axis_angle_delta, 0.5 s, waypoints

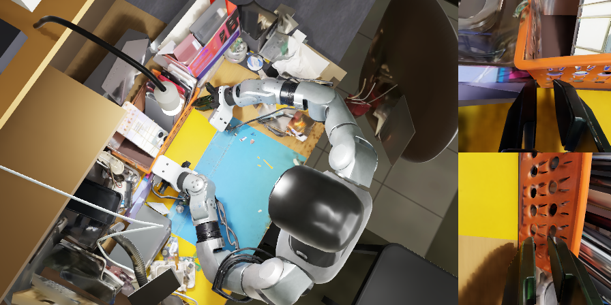R 401 -129 33, 68 49 -54, 61 3 79, 11. L 393 76 28, 82 9 -56, 8 -100 -5, 14. Camera 134 123 1142, 11 -17 -98, -84 -54 0

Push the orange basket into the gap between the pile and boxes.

right position: 0.9 -0.6 -0.4; rotation: -0.72 -0.25 -0.64 1.8; gripper: 1.2
left position: 0.9 -1.4 0.4; rotation: -0.61 -0.23 -0.76 3.1; gripper: 1.5
